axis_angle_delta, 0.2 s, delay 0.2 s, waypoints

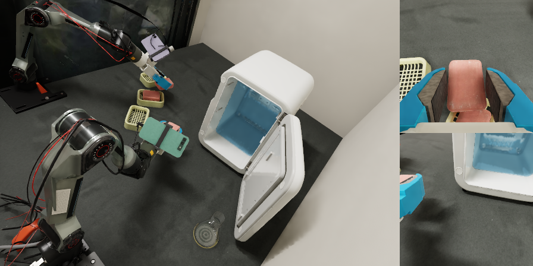R 426 -107 100, 74 57 -36, 61 -79 0, 52. L 533 181 100, 73 4 -68, 5 -100 0, 55. Camera 14 -653 786, 52 50 -69, 83 -50 27

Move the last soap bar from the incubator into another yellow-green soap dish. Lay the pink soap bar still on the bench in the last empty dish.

right position: -2.6 7.4 1.0; rotation: 0.39 -0.37 0.84 3.7; gripper: 4.1
left position: 1.1 5.7 0.5; rotation: -0.65 -0.32 0.69 2.1; gripper: 4.1
